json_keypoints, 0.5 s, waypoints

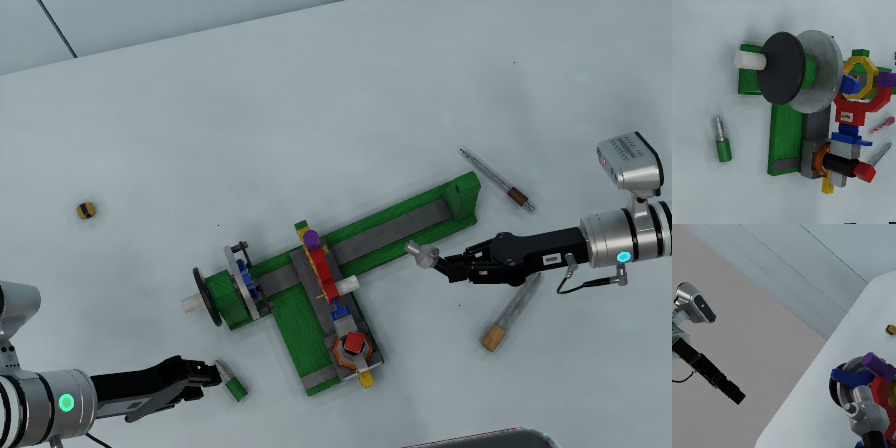R 269 -128 188, 11 98 -18, 58 -21 -79, 13. L 216 159 239, 0 -63 -78, 21 -76 61, 23. Camera 112 49 1063, 26 -7 -96, -26 -97 0
{"right": {"points": [256.6, -244.9, 209.9, 259.8, -124.1, 201.6, 279.0, -131.0, 175.3]}, "left": {"points": [215.6, 234.3, 332.0, 220.6, 142.9, 251.6, 211.7, 175.3, 225.5]}}

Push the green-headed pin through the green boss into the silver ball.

{"right": {"points": [256.4, -244.9, 209.8, 263.6, -125.5, 196.3, 275.2, -129.7, 180.5]}, "left": {"points": [243.8, 163.2, 234.1, 227.8, 125.3, 119.4, 211.8, 165.0, 116.5]}}
